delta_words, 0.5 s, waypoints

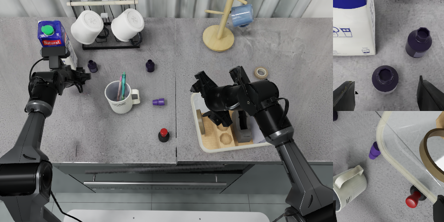R 101 660 350, -44 82 37, 53 57 -63, 79. L -312 752 502, -5 77 64, 100 0 8, 51. Camera 849, 1 90 44, 100 -1 0

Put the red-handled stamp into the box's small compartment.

R left 35 up 5 away 6 tipaway 13 ccw 24 tipright 12 close 8 L tipaway 0 close 1
